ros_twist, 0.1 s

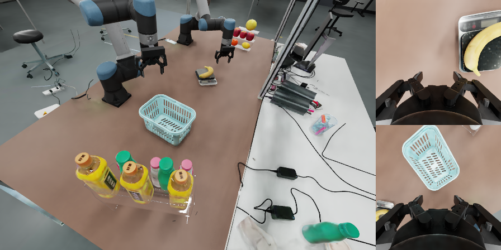R 330 -535 309, -1 0 -100, -66 -75 1, 85. L 531 153 104, 7 3 -100, -86 -50 -8, 85. Camera 755 -1085 759, -23 59 -78, 90 43 7

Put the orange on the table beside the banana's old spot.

right_twist: {linear: {x: 0.000, y: 0.000, z: 0.000}, angular: {x: 0.00, y: 0.00, z: 0.00}}
right_gripper: {position: 0.085}
left_twist: {linear: {x: 0.062, y: 0.274, z: 0.003}, angular: {x: -0.01, y: -0.14, z: 0.91}}
left_gripper: {position: 0.085}
